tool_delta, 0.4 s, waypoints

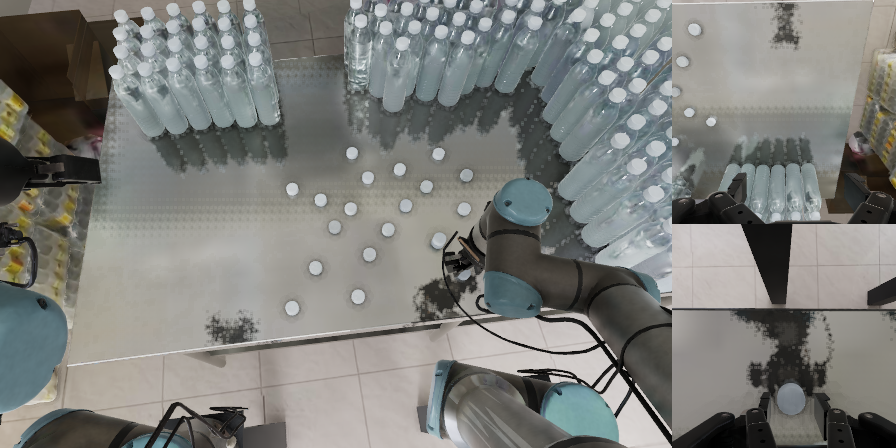R 264 833 277, 0 100 0, -99 0 -11, 43. L -369 453 279, -5 88 46, -99 0 -10, 87. Camera 866, -2 91 42, 100 2 0

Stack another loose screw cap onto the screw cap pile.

R501499518500500500499
